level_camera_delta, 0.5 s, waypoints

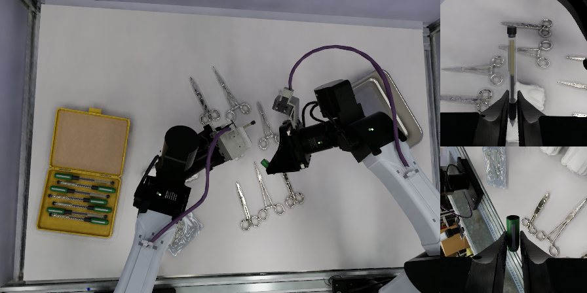R 207 700 29, -78 59 -21, 46 77 45, 13. L 108 696 95, 77 40 49, 51 7 -86, 8. Camera 850, 13 99 10, 99 -13 0

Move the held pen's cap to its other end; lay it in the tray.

R501500500500500500487 L492504497602553569492
